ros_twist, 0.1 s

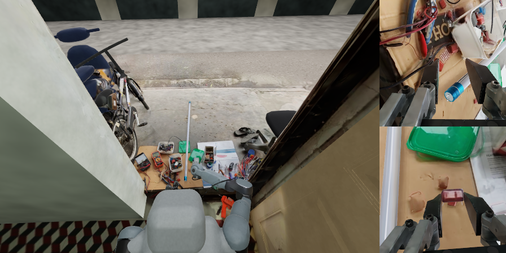R 628 -102 80, 55 -3 -84, -5 -100 0, 27. L 473 94 110, 77 15 -62, 63 -31 71, 32. Camera -76 -37 1345, 70 -1 -71, -3 -100 -1

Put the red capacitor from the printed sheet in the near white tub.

right_twist: {linear: {x: 0.070, y: 0.214, z: 0.066}, angular: {x: -0.05, y: -0.11, z: 0.55}}
right_gripper: {position: 0.014}
left_twist: {linear: {x: 0.000, y: 0.000, z: 0.000}, angular: {x: 0.00, y: 0.00, z: 0.00}}
left_gripper: {position: 0.031}
